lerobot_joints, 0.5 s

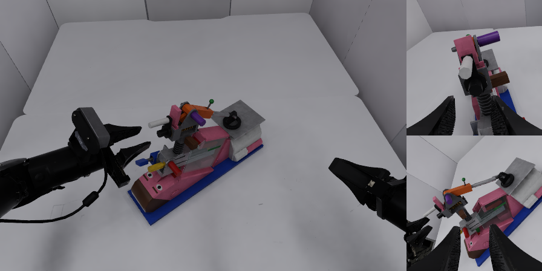R joints 8 34 -28 49 24 -3, 224 -198 321, 83 48 -28, 13 -66 -74, 25. L joints -2 84 -45 80 -51 -37, 364 133 256, 56 -77 -30, -82 -49 -30, 31. Camera 7 37 688, 63 -5 -77, -8 -100 0
{"right_j1.pos": 7.5, "right_j2.pos": 33.5, "right_j3.pos": -28.2, "right_j4.pos": 48.6, "right_j5.pos": 23.5, "right_j6.pos": -2.9, "right_grip.pos": 25, "left_j1.pos": -2.0, "left_j2.pos": 84.2, "left_j3.pos": -45.2, "left_j4.pos": 80.3, "left_j5.pos": -50.6, "left_j6.pos": -37.2, "left_grip.pos": 31}

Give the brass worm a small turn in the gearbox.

{"right_j1.pos": 7.5, "right_j2.pos": 33.5, "right_j3.pos": -28.2, "right_j4.pos": 48.6, "right_j5.pos": 23.5, "right_j6.pos": -2.9, "right_grip.pos": 25, "left_j1.pos": -2.3, "left_j2.pos": 85.5, "left_j3.pos": -46.8, "left_j4.pos": 81.9, "left_j5.pos": -51.4, "left_j6.pos": -40.3, "left_grip.pos": 30}
